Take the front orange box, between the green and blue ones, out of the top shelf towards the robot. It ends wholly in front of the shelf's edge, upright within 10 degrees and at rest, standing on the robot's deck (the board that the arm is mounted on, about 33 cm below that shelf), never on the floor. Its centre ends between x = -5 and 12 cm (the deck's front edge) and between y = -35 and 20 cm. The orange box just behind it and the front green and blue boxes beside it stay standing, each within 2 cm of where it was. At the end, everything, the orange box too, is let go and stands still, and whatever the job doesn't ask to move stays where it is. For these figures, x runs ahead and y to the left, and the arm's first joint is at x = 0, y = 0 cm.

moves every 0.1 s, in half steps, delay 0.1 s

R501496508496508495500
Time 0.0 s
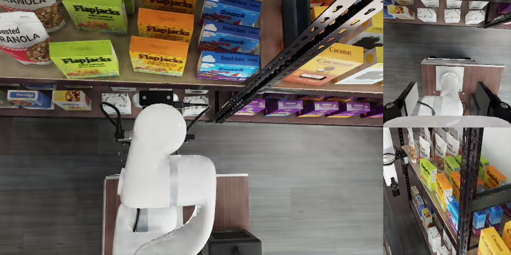C579 R498675267497600504400497495089

R502492519491518493500
R499488544492532497500
R500484561497548499500
R503484577500560500493
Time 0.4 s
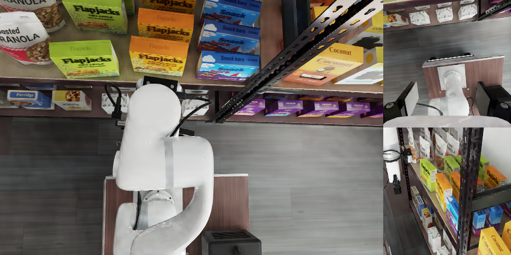C579 R498672273501600500401500517089

R504482590500566500493
R505488596500568500490
R504492599500568500494
R506496598499568503493
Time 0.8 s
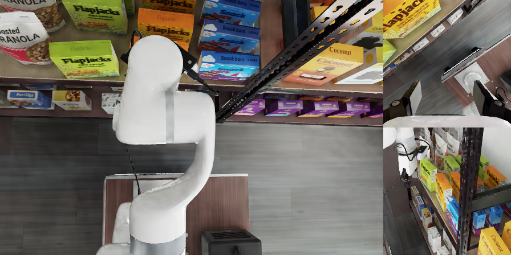C579 R499668294501600502429499570078

R505498602499568503495
R504502605500568500493
R505508607501568502495
R503512597499560503495
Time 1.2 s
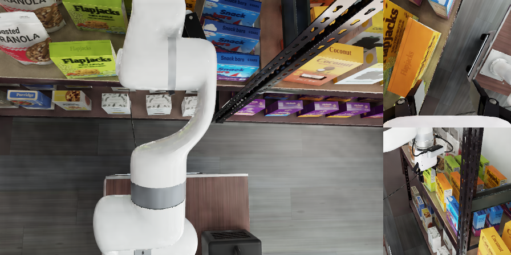C579 R500667315500600503477497597071

R505516587498552501500
R505516566498534501500
R501516543498518501500
R501508522500508500500
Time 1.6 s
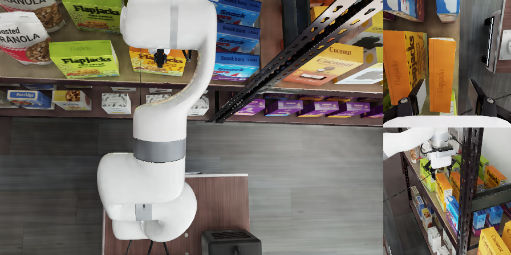C579 R501669327500600502504498600068

R501504506
hold
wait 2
R501510502498500501500
R501522502496500500500
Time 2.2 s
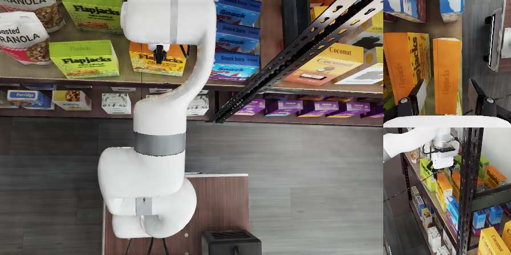C579 R501670329500600502505498600068

R500532500
R499536498
R500536496498500501500
R500536496
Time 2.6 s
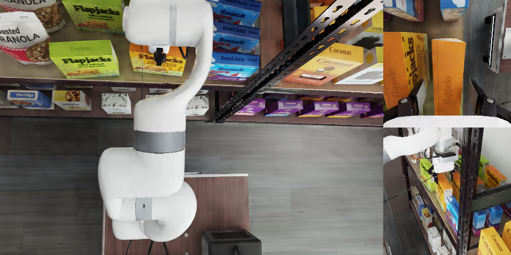C579 R501678330500600500505500600068

R500532496498502501487
R500526496498502501487
R501512497500500500460
R501504497500500500460
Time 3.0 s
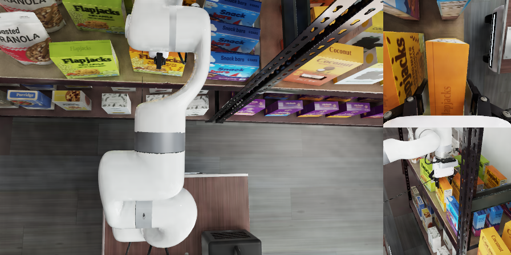C579 R501683329500600500506500600051

R500500500500500500460
R500500500500500500460
R500500500500500500460
R500500500500500500461
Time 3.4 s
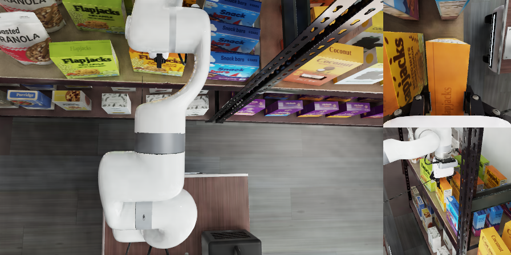C579 R501683329500600500506500600041

R500500500500500500461
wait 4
R501490497500500500505
R500480496
R500472470500498500500
R498472444
R494476417502494499500
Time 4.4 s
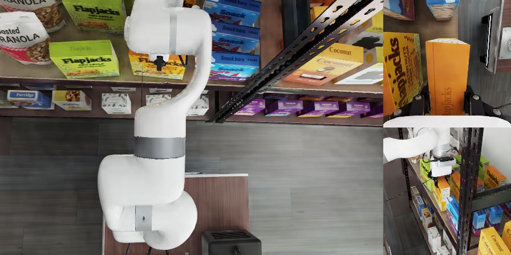C579 R501679323500600498505502600041

R493486398502488499500
R493490403503490501500
R494492415504492500500
R497494443502494499500
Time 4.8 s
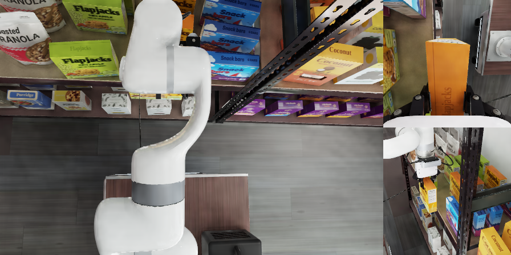C579 R500678306500600498498502600041

R497494462503496501500
R497498484
R499496494
hold
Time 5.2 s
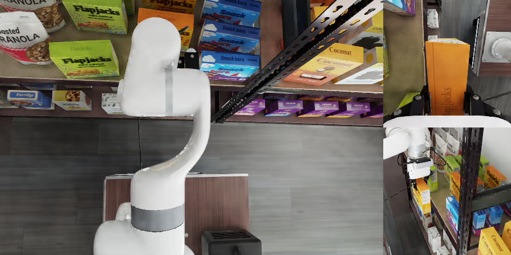C579 R499677299500600499496501600041

hold
R494504487500494500500
R490508472500488500500
R476518445500476500500
R465528424500466500500
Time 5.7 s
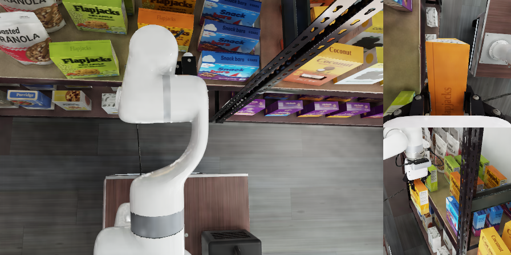C579 R497679295500600499488501599041

R453542412502458499500
R446552406503452501500
R444560407503450501500
R442566412502448499500
